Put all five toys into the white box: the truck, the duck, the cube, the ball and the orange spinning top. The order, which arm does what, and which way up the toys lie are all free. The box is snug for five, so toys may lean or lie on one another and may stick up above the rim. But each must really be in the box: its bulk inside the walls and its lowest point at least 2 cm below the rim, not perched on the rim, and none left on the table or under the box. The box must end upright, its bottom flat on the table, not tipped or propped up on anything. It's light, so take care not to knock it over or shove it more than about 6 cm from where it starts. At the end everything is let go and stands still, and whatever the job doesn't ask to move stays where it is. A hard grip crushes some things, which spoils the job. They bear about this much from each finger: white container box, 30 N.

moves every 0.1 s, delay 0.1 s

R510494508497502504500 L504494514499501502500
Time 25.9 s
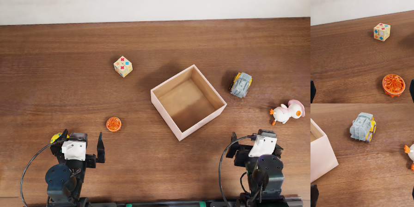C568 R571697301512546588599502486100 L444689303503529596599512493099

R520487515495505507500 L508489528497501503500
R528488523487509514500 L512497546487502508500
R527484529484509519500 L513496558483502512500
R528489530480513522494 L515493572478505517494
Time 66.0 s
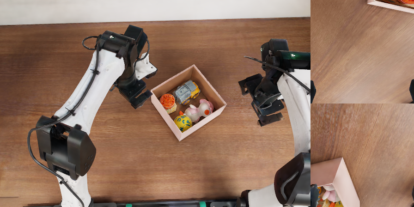C568 R572686318499600498531499405099 L478687331499600497569499428099

L500497500
L501497500
L501497499
L500497500
L500497500
L500497500
L501498500
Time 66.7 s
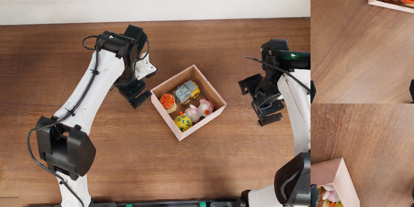C568 R572686318499600498531499405099 L478687331499600498569499427099

hold
hold
hold
hold
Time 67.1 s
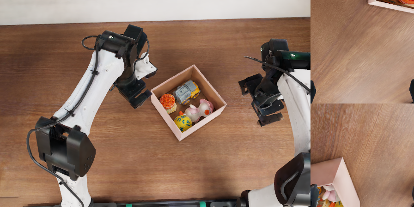C568 R572686318499600498531499405099 L478687331499600498569499427099

hold
hold
hold
hold
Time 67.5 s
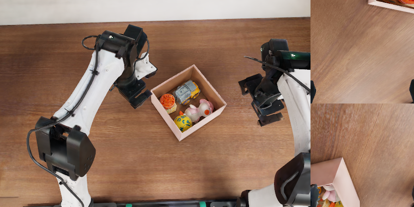C568 R572686318499600498531499405099 L478687331499600498569499427099

hold
hold
hold
hold
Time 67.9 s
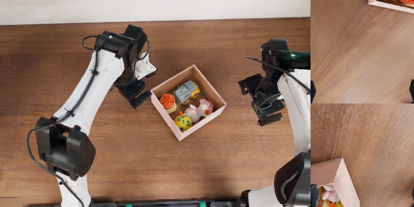C568 R572686318499600498531499405099 L478687331499600498569499427099

done
